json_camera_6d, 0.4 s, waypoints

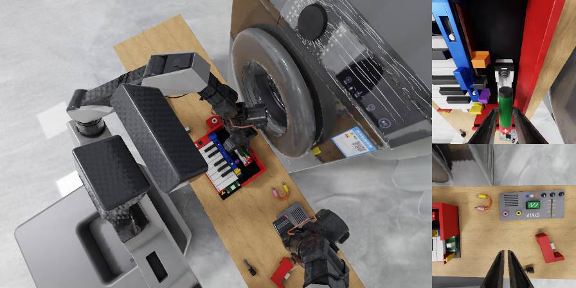R 199 272 631, 0 23 97, 52 83 -19, 0. L 106 32 765, 29 63 72, 83 -54 13, 16. Camera 1167, 0 -23 -97
{"right": {"position": [0.199, 0.272, 0.631], "rotation": [0.852, -0.510, 0.120, 0.524, 0.829, -0.193], "gripper": 0.000}, "left": {"position": [0.106, 0.032, 0.765], "rotation": [-0.471, -0.562, 0.680, 0.832, -0.539, 0.131], "gripper": 0.016}}

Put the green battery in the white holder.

{"right": {"position": [0.199, 0.272, 0.631], "rotation": [0.851, -0.510, 0.121, 0.524, 0.829, -0.193], "gripper": 0.000}, "left": {"position": [0.105, 0.034, 0.772], "rotation": [-0.479, -0.564, 0.672, 0.828, -0.546, 0.132], "gripper": 0.001}}
